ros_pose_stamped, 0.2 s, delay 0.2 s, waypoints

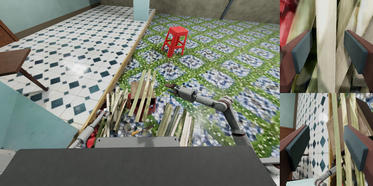R 567 -219 577, 74 54 -42, -13 -49 -86, 45. L 606 341 69, 39 5 -92, 16 -99 1, 43. Base. Camera 117 0 1093, 61 -2 -79, -2 -100 2
right_pose: {position: {x: 0.5669, y: -0.2194, z: 0.5766}, orientation: {x: -0.802, y: 0.254, z: -0.320, w: 0.435}}
right_gripper: {position: 0.0453}
left_pose: {position: {x: 0.6062, y: 0.3414, z: 0.0689}, orientation: {x: -0.977, y: -0.080, z: -0.199, w: 0.011}}
left_gripper: {position: 0.0426}
base: {forward: 0.0000, left: 0.0000, turn_left: 0.000}

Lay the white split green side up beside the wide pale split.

right_pose: {position: {x: 0.5674, y: -0.2198, z: 0.5764}, orientation: {x: -0.802, y: 0.255, z: -0.321, w: 0.434}}
right_gripper: {position: 0.0459}
left_pose: {position: {x: 0.6067, y: 0.3416, z: 0.0690}, orientation: {x: -0.976, y: -0.081, z: -0.202, w: 0.012}}
left_gripper: {position: 0.0402}
